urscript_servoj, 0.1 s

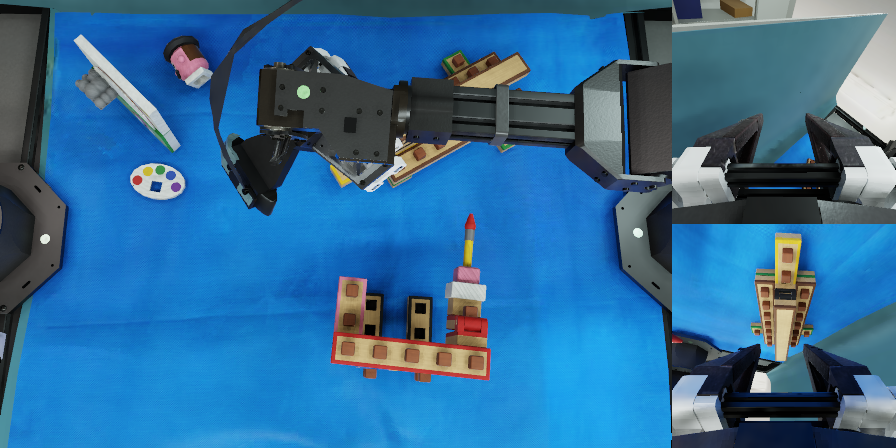R joints -5 37 -36 -19 113 -41, 99 -33 153, 26 -44 -86, 85 53 -2, 47. L joints 27 -4 0 -139 -23 123, 283 27 417, 66 -72 -21, -68 -69 25, 47. Camera -163 15 770, 23 -1 -97, 0 -100 1
servoj([-0.0816, 0.6488, -0.6358, -0.3274, 1.9752, -0.7135]) # right
rq_move(64) # right
servoj([0.4660, -0.0777, -0.0015, -2.4209, -0.4077, 2.1460]) # left
rq_move(65) # left

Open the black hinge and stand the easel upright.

servoj([-0.0939, 0.6268, -0.5684, -0.3311, 1.9293, -0.6798]) # right
rq_move(63) # right
servoj([0.4672, -0.0789, -0.0046, -2.4210, -0.4027, 2.1518]) # left
rq_move(63) # left
